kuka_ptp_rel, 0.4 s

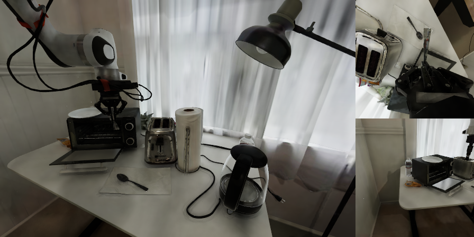R joints -18 3 35 -125 -4 128 -28, 512 152 244, -2 -1 -100, -74 67 0, 8. Camera 53 -305 470, 89 30 -34, 33 -94 2

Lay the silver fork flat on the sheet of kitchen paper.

PTP_REL {A1 -2.97, A2 -0.54, A3 -5.06, A4 -8.12, A5 0.48, A6 7.65, A7 -21.64}
GRIP(0.3)
